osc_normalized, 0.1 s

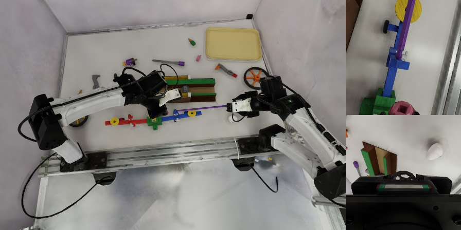R 167 -288 116, 36 49 -79, -90 -3 -43, 46. L 155 24 145, -5 -40 -91, -96 -23 15, 23. Camera -145 5 885, 36 -2 -93, -9 -100 -2

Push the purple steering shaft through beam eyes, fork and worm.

[-0.002, 0.013, -0.002, -0.002, 0.004, 0.002, 0.99, 0.000, 0.000, 0.000, 0.000, 0.000, 0.000, 0.63]
